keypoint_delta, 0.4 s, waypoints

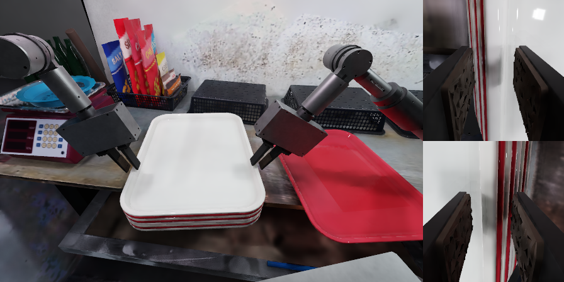R 131 354 368, -49 87 -1, 87 49 4, 22. L -219 352 354, 31 95 2, 95 -31 4, 23. Base. Head -11 37. Camera 448, 0 61 79, 100 0 0

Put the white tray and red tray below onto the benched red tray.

R494510500504503500496498499 L504511500495502501504499501 B500500500 E500500
